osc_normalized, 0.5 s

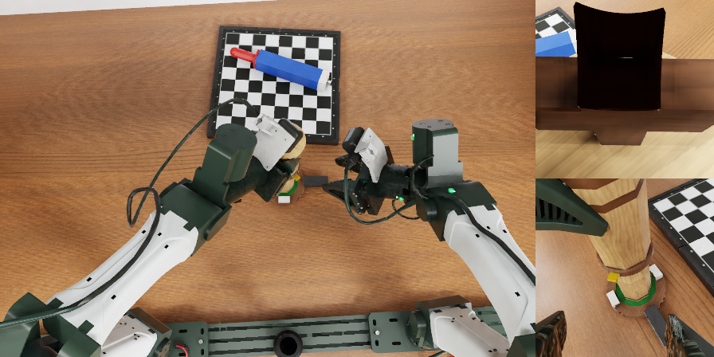R 265 -94 157, 34 78 -52, 84 -50 -21, 59. L 306 -6 172, 55 -61 -58, -74 -67 0, 53. Camera 8 26 895, 33 0 -94, -5 -100 -1

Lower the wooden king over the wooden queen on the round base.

[0.000, 0.000, 0.000, 0.000, 0.000, 0.000, -0.26, -0.005, 0.003, -0.096, 0.002, 0.002, 0.000, 0.74]
